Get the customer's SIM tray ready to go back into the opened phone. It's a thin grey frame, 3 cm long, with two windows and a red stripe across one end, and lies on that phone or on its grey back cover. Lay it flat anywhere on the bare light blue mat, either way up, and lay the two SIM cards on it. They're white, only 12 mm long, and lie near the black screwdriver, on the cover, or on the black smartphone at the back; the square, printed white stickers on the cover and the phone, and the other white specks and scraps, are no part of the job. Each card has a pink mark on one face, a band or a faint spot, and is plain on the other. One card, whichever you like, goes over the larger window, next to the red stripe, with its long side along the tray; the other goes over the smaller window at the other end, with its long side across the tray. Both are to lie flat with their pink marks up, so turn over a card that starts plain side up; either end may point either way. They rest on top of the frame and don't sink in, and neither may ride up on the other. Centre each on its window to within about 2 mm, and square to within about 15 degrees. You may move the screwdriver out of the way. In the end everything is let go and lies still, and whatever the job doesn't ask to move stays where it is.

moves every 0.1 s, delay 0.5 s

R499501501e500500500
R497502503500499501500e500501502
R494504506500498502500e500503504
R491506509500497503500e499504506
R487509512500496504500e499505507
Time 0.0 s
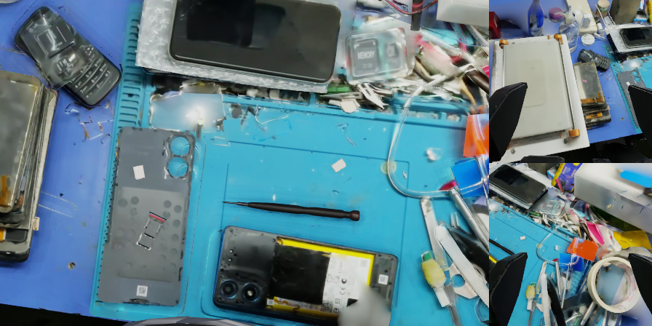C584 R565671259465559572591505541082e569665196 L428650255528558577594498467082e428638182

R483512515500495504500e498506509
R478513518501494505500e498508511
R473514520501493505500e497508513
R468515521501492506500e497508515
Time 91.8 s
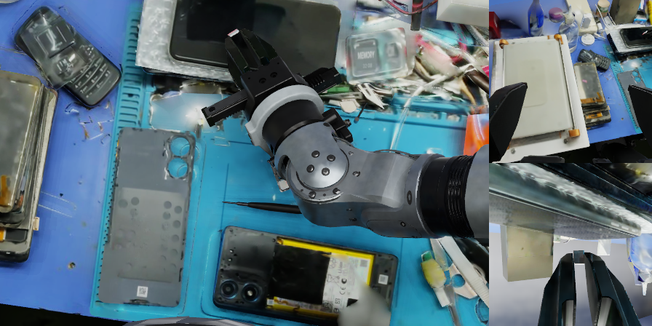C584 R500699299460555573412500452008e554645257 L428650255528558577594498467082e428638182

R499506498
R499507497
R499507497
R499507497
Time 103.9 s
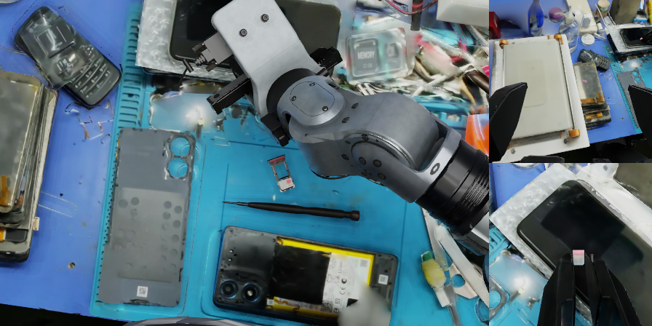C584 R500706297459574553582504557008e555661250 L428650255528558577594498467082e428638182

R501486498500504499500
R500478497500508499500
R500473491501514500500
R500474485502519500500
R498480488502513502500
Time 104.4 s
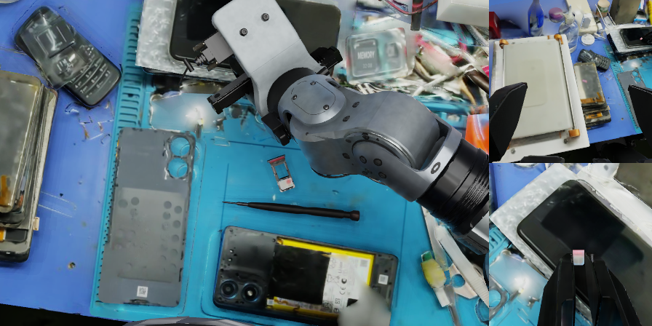C584 R500706297459574553581504558008e555661250 L428650255528558577594498467082e428638182

R496486496502507503500
R497490502502502503500
R496493502501501503500
R496494502501501503500
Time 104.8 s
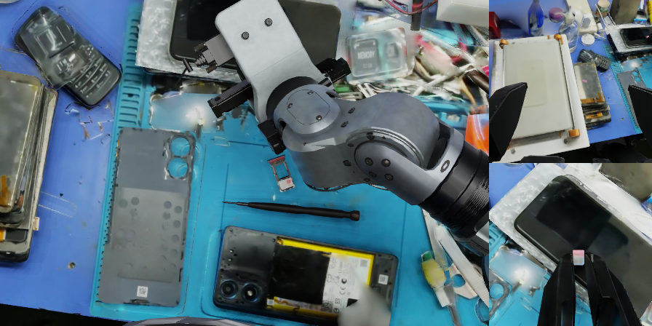C584 R503702294470577556588500548008e555661249 L428650255528558577594498467081e428638182

R496494502501501503500
R496494502
R497496501
R498498501
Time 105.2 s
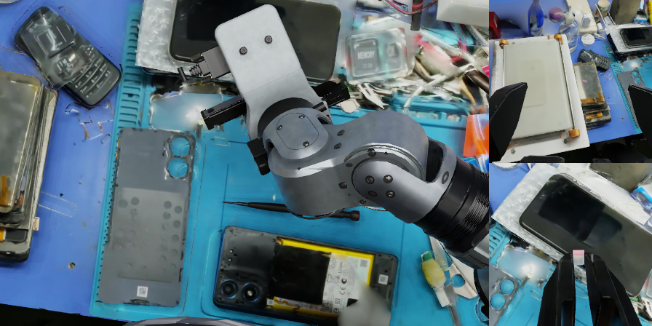C584 R503699291475577559591499541008e555664248 L428650255528558577594498467082e428638182

hold
hold
hold
hold
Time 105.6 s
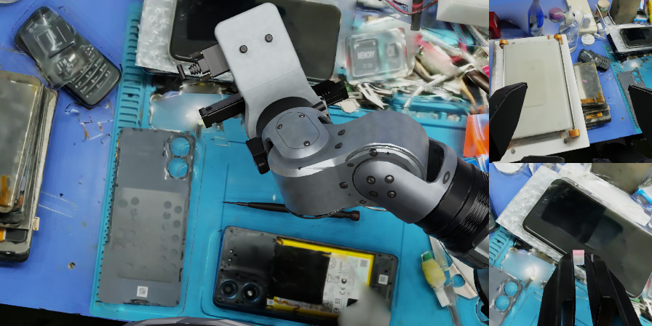C584 R503698292474576559592501540008e555664248 L428650255528558577594498467082e428638182

R503503498e502502497
R509512491501502498500e507506490
R517523480501503496500e514511480
R521531468502504496500e519514471
R521531459502503497500e521514464
R516525453502502499500e520511461
R510516452501501501500e517508463
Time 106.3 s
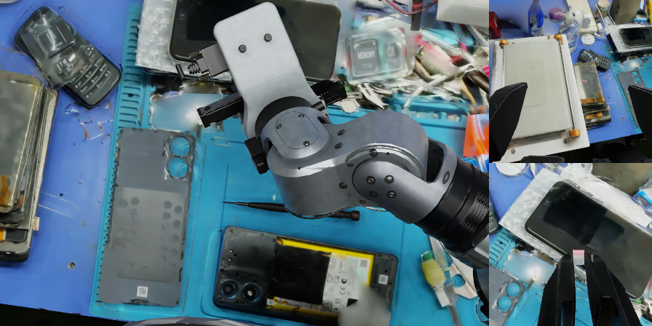C584 R503699291474576560592501539008e556665246 L428650255528558577594498467082e428638182

R505509458501501503500e514504468
R502503470e509502478
R500501484e504501489
R499501492
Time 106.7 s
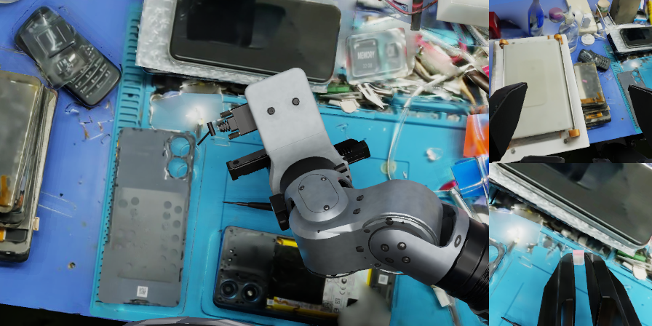C584 R511710278480577561594497534008e562668236 L428650255528558577594498467082e428638182

R500503494
R501504494
R501504494
R500504494
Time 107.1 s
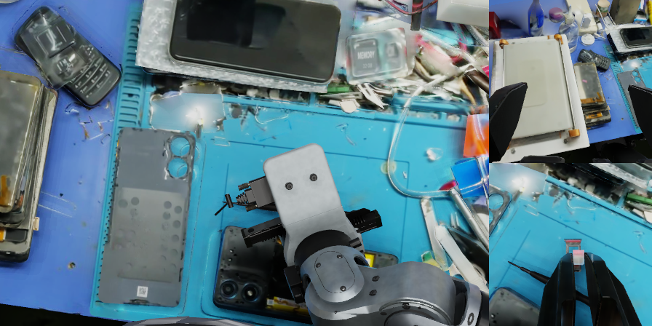C584 R512712268479575562594500533008e566670228 L428650255528558577594498467082e428638182

R500503495
R500501497
R500501498
hold
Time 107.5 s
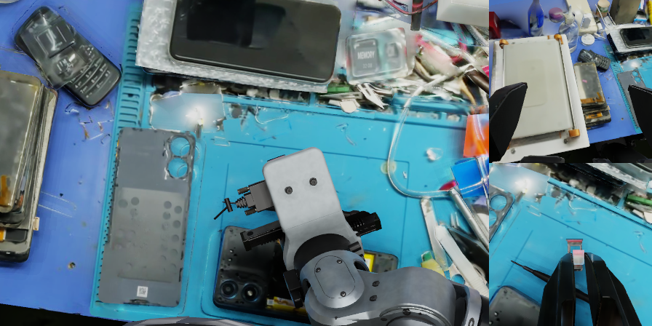C584 R512711268479575563594500533008e566670227 L428650255528558577594498467082e428638182

hold
hold
hold
R500501501
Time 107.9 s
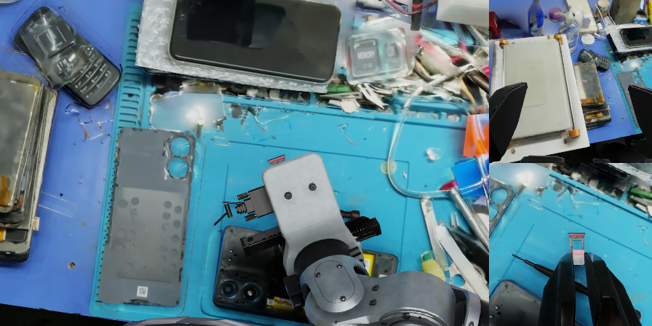C584 R512712266478575562594500533008e566670227 L428650255528558577594498467082e428638182

R499502503
R499503504
R499502505
R498502505
R498502505
R498503504
R499502504
R498502504
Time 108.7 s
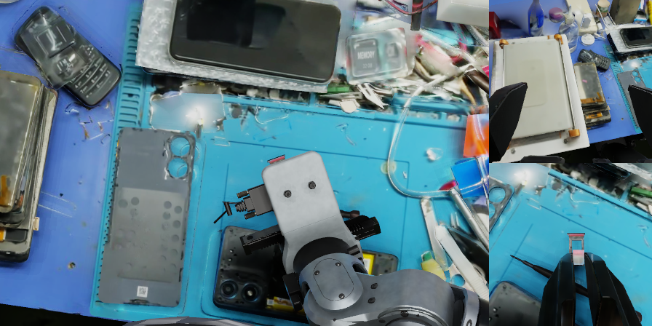C584 R512713267479576562594500533008e566670227 L428650255528558577594498467082e428638182

R498502504
R498502504
R498503503
R498503503
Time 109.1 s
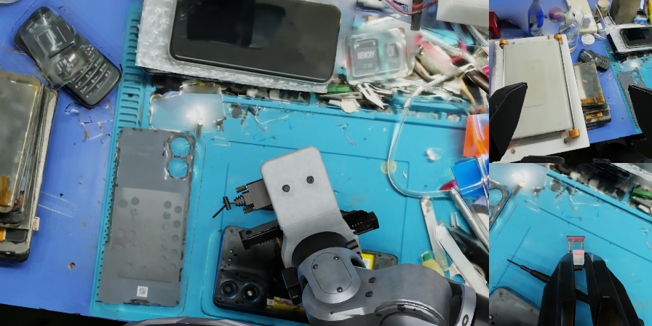C584 R512714268479576561594499533008e565670227 L428650255528558577594498467082e428638182

R499502503
R499501502
hold
hold
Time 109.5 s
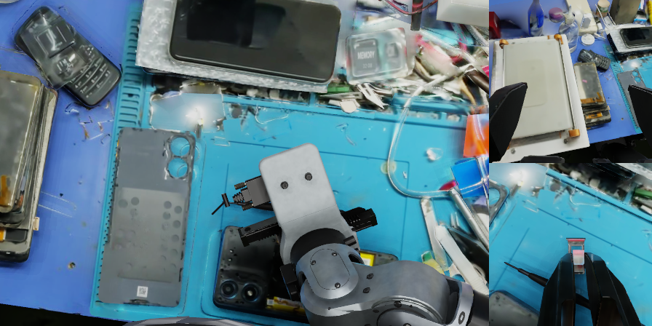C584 R512715268479576561594499533008e565671228 L428650255528558577594498467082e428638182

hold
hold
hold
R499499502
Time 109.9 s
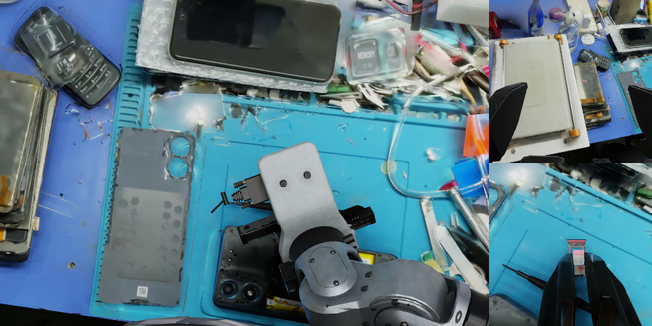C584 R512716269479576562594499533008e564671228 L428650255528558577594498467082e428638182

R499500502
hold
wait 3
R500499500499500500506
R500500500499500500506
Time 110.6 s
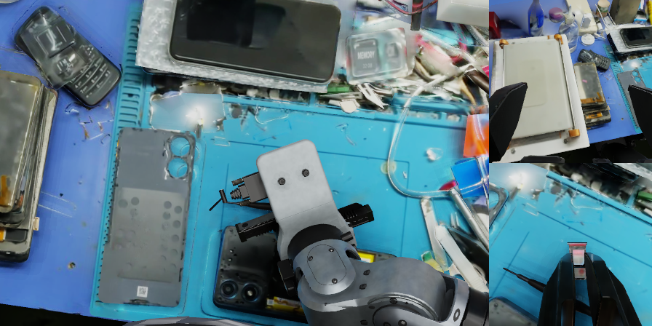C584 R511716269479576562594499533008e564671228 L428650255528558577594498467082e428638182

hold
hold
hold
hold
R500497500
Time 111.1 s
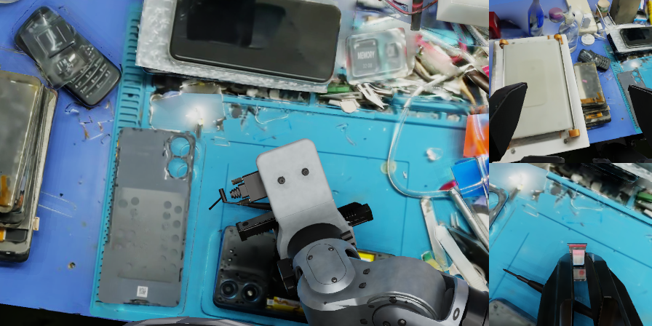C584 R511716270479576562594500533011e564671228 L428650255528558577594498467082e428638182

R500495500
R499487500500500500506
R499481500501500500507
R500474497501500500518
R501471494500500500515
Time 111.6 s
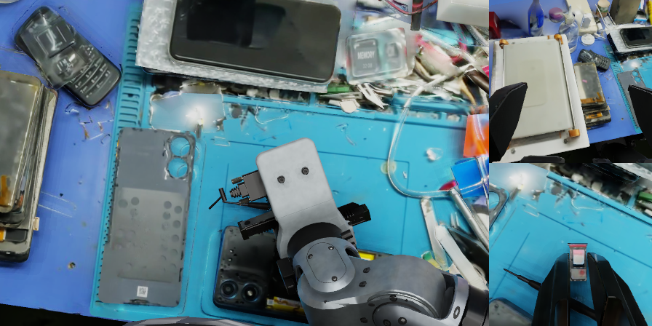C584 R511716269479576561594500533013e564671229 L428650255528558577594498467082e428638182

R503469490500499501518
R504470486500499501511
R503480490500499501506
R499490494
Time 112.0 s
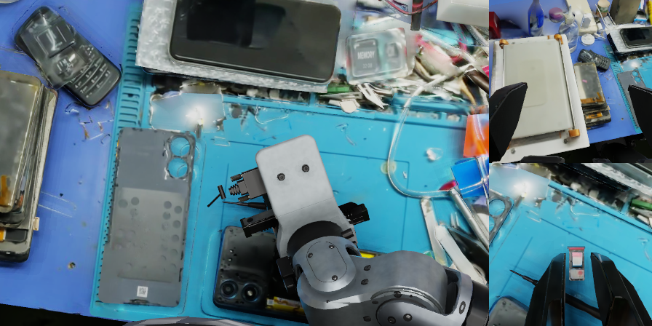C584 R511710270479576562594499533025e565670230 L428650255528558577594498467082e428638182

R500497499
hold
hold
R499505502500500500467
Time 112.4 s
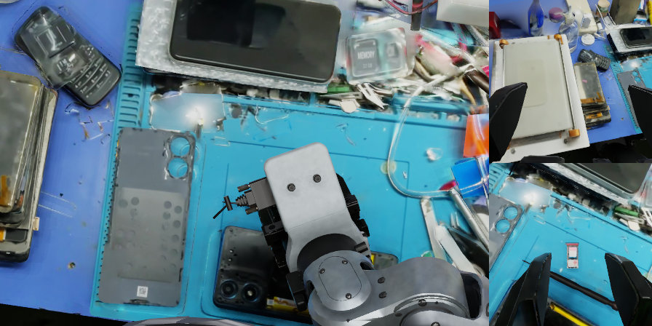C584 R513702267479576562594499533043e567667231 L428650255528558577594498467082e428638182

R499510505500500500467
R499511505500500499480
R500512504
R500512503
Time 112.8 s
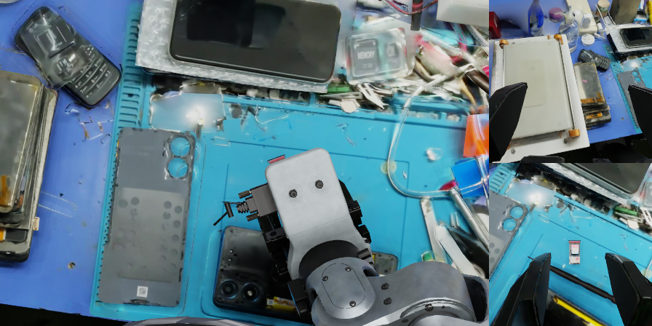C584 R512700266478576561594500533043e567667231 L428650255528558577594498467081e428638182

R500512504
R500512503
R500511503
R501511502
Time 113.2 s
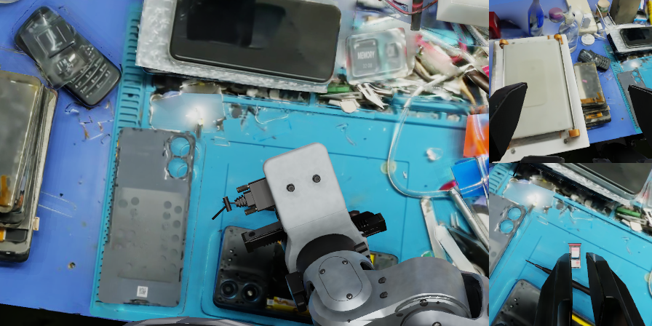C584 R512702267478576561594500534011e566668231 L428650255528558577594498467081e428638182

R500509502
R500509501
R500508501
R500507501
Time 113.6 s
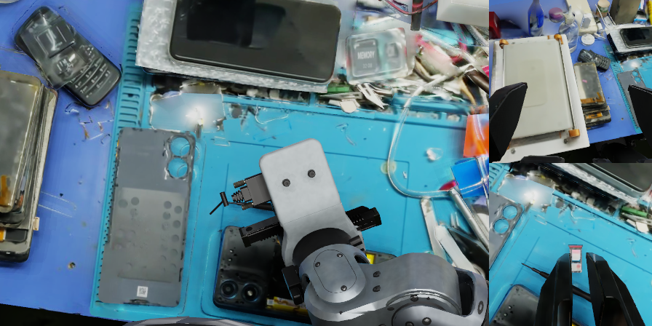C584 R512706268478576561594500534011e566669230 L428650255528558577594498467081e428638182

R500506501
R500506501
R500506500
R500505500
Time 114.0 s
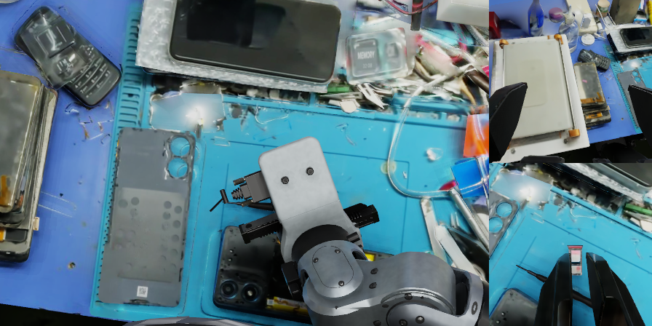C584 R512709269478576561594500534011e565669230 L428650255528558577594498467081e428638182

R500505500
R500505500
R500506500
R500506500
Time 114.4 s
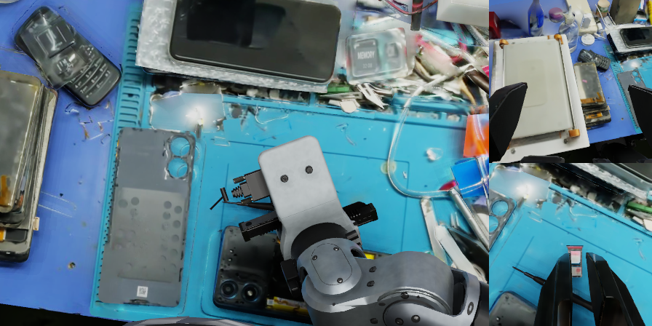C584 R512711269478576561594499534011e565670229 L428650255528558577594498467081e428638182

R500506500
R500506499
R500506499
R500505500
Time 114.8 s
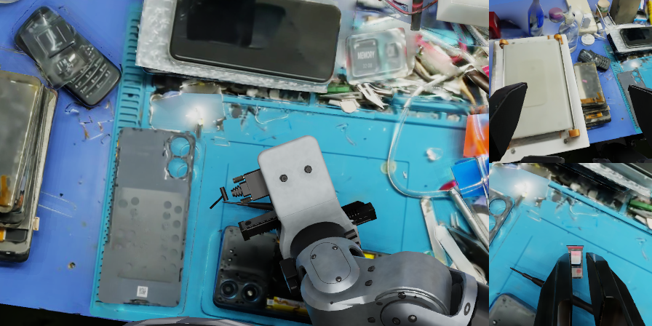C584 R512712269478576561594499534011e565670229 L428650255528558577594498467081e428638182

R500503500
R500502499
hold
hold
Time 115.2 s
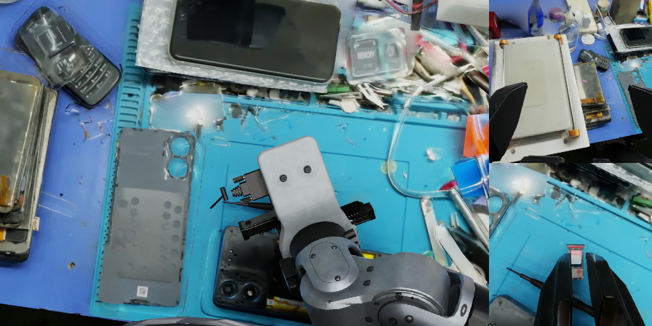C584 R512713269478576561594499534011e564670229 L428650255528558577594498467081e428638182

R500503499
R500504500
R500504500
R499504500
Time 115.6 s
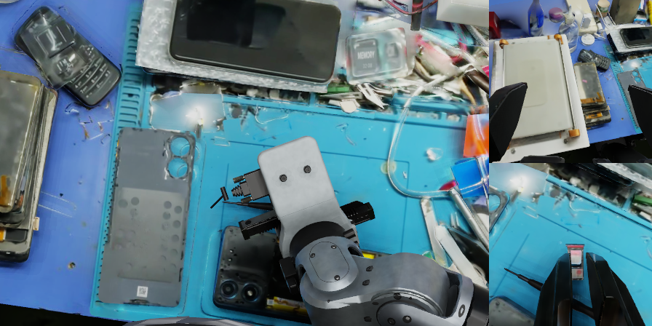C584 R512714270479576561594499534011e564671228 L428650255528558577594498467081e428638182

R500505500
R500505500
R500503500
hold
hold
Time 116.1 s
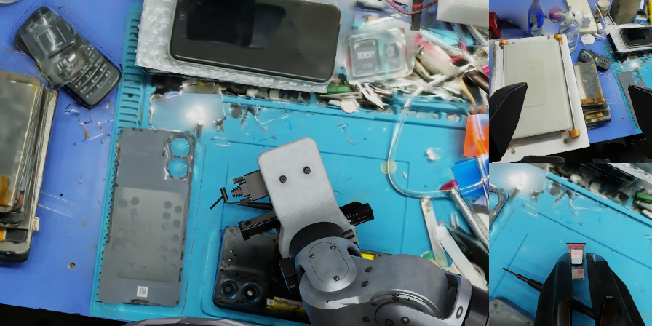C584 R511715269479576561594500534011e564671228 L428650255528558577594498467081e428638182

hold
hold
R500502500
R500503499
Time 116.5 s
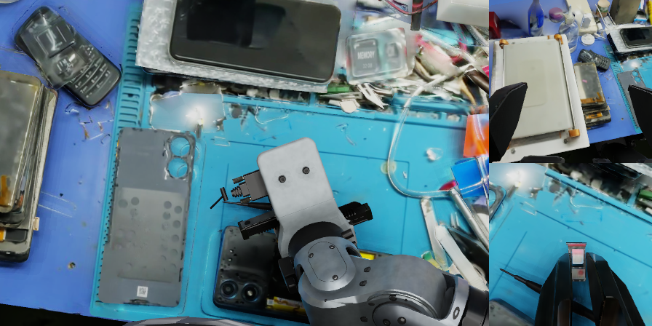C584 R511716270478576561594500534011e564671228 L428650255528558577594498467081e428638182

R500503499
R500500500
hold
hold
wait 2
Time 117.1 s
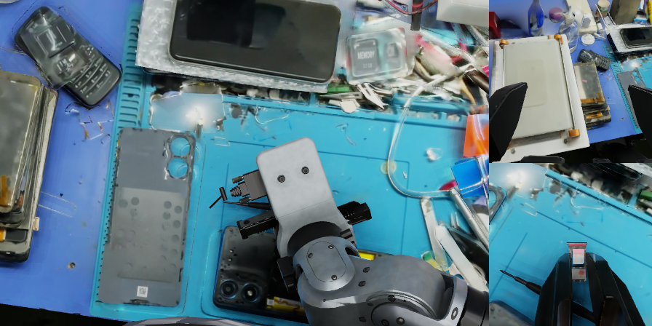C584 R511717270478576562594500533011e564672228 L428650255528558577594498467081e428638182

R500501500500500500494
R500501500501500500494
hold
hold
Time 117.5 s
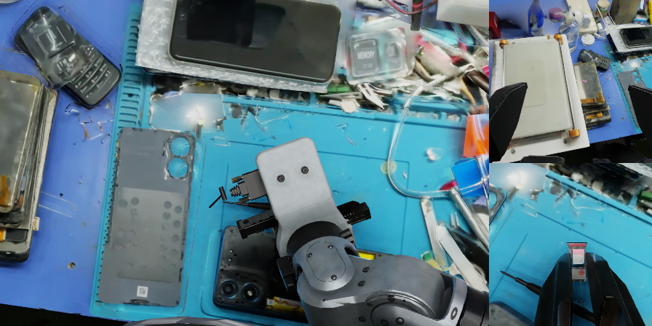C584 R511717270478576562594500533011e564672228 L428650255528558577594498467081e428638182

hold
hold
R500500499
R500498499
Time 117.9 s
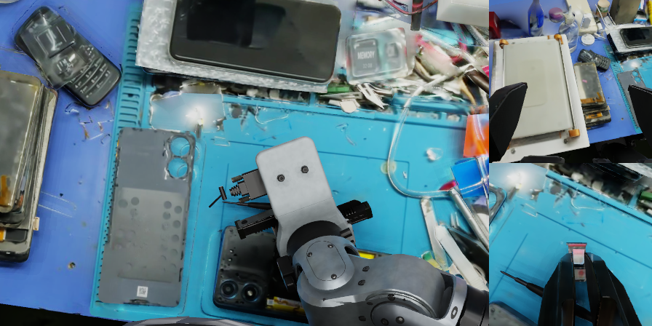C584 R511717270478576562594500533008e564672228 L428650255528558577594498467081e428638182

R500498499
R500497498
R500497499
R500498499
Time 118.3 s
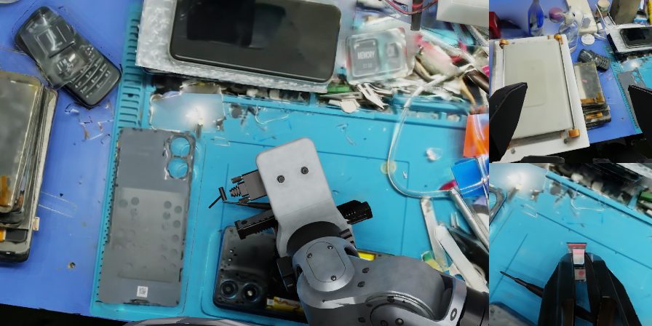C584 R511717270478575562594500533008e564672228 L428650255528558577594498467081e428638182

R500498500
R500498500
R499498501
R499498501
hold
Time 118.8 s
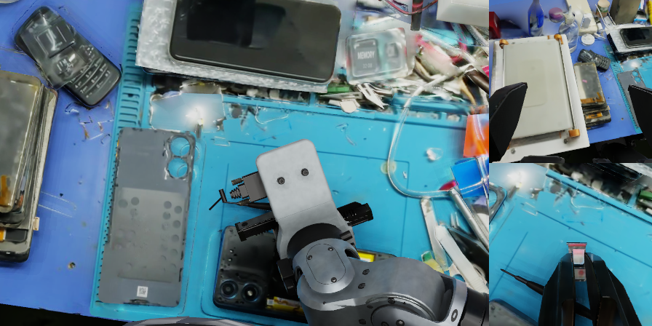C584 R511716270479575562594499533008e564672228 L428650255528558577594498467081e428638182

hold
hold
hold
R500500499
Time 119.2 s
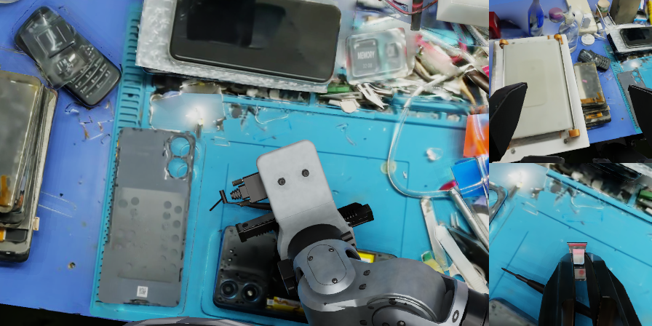C584 R511716269478575562594499534008e564671228 L428650255528558577594498467081e428638182

hold
hold
R501501498
R501501498
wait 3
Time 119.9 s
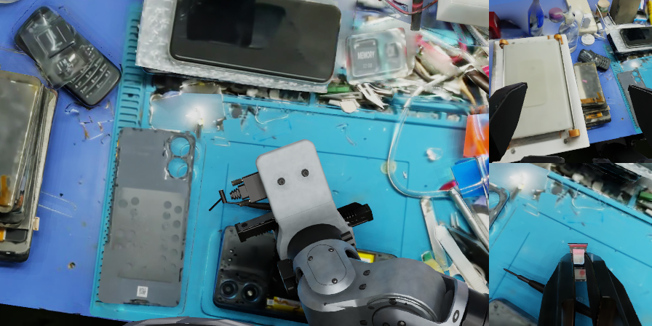C584 R511716269478575562594500534008e564671228 L428650255528558577594498467081e428638182

R500500500500500500506
R500500500500500500506
R500500500499500500505
hold
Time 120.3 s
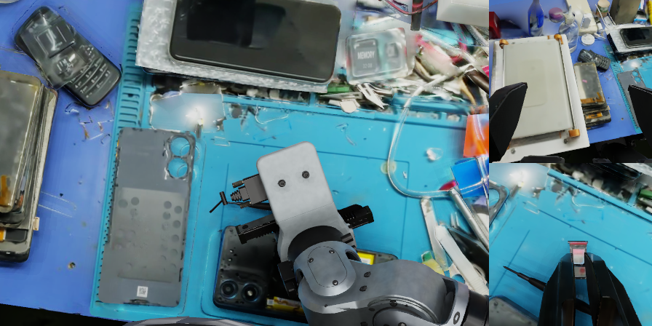C584 R511716269478575562594500534008e564671227 L428650255528558577594498467081e428638182

hold
hold
R500497501
R500495501
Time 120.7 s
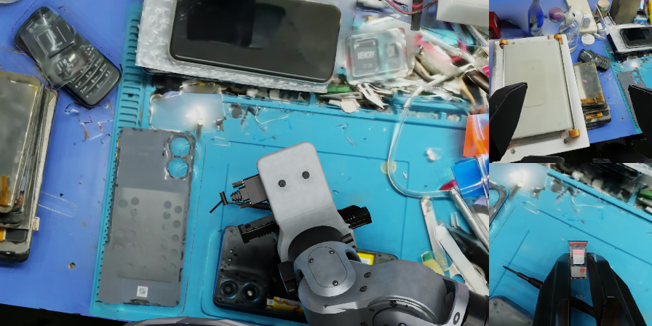C584 R511716269478575562594500534013e564671227 L428650255528558577594498467081e428638182

R500488500500500500506
R500483500500500500506
R500475497500500501518
R500471495500500501515
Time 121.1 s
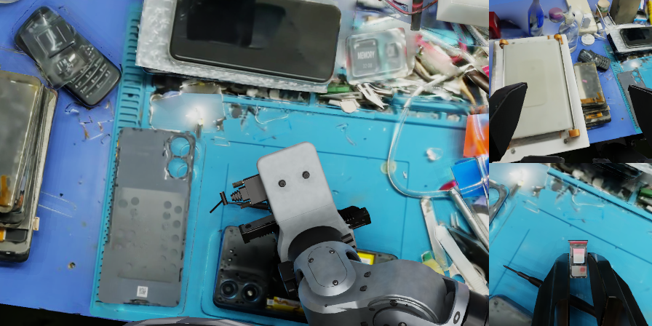C584 R511716269478576562594500533013e564671227 L428650255528558577594498467081e428638182

R502470490500500501518
R503470486500499500511
R502481489499499500506
R500491494
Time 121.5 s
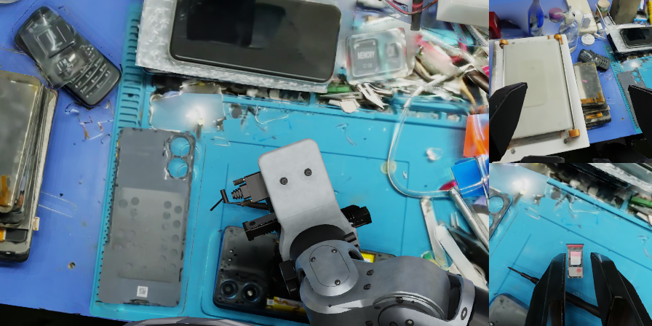C584 R512712269479576562594499533022e565670229 L428650255528558577594498467081e428638182

hold
hold
hold
hold
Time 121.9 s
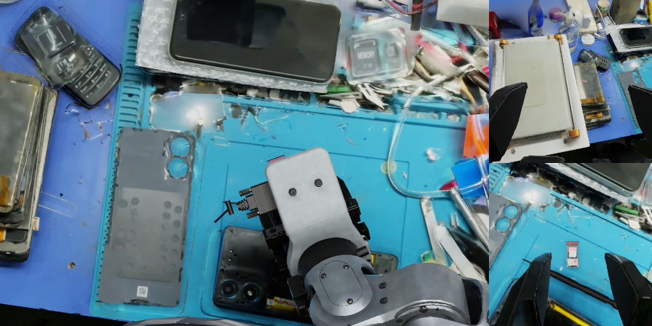C584 R513702266479575562594499533042e567668230 L428650255528558577594498467081e428638182

hold
hold
hold
hold
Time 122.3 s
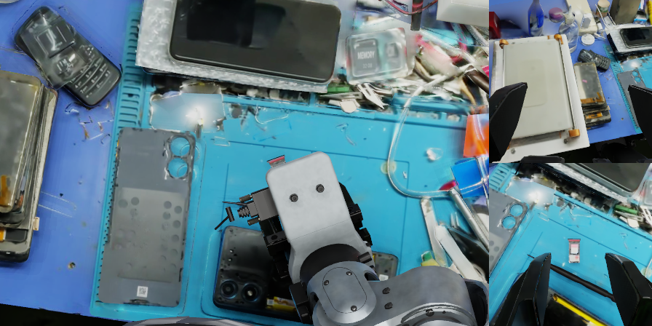C584 R513701265478576562594500534043e567667230 L428650255528558577594498467081e428638182

hold
hold
hold
hold
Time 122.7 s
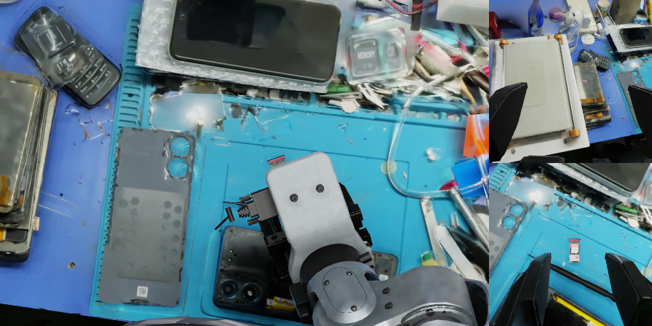C584 R513701265478576562594500534043e567667230 L428650255528558577594498467081e428638182

hold
hold
hold
hold
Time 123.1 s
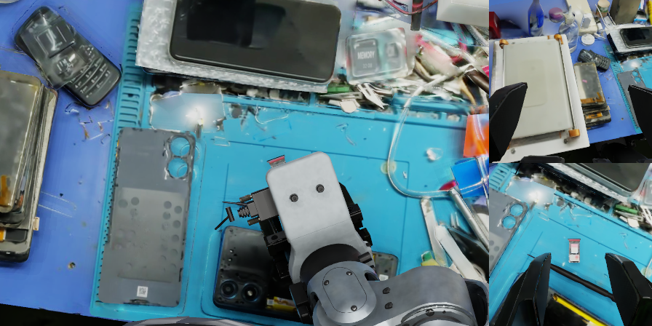C584 R513701265478576562594500534043e567667230 L428650255528558577594498467081e428638182

done
